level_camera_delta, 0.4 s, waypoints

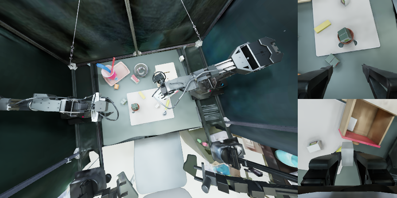R 127 560 122, 17 98 10, 84 -20 50, 21. L -232 530 33, 51 86 2, 3 0 -100, 53. Camera 715, 0 99 16, 100 0 0

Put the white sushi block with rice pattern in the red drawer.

R550517560503536491485 L500500500500500500499
